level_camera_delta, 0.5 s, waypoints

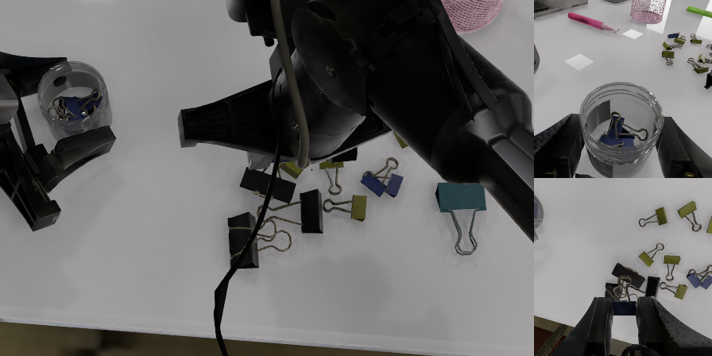R 47 752 289, -15 99 7, 98 14 16, 17. L -109 825 348, 78 41 47, 52 -2 -85, 50. Camera 853, 5 94 33, 100 -5 0

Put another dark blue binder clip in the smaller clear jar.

R371497544502541539495 L500500500500500500494
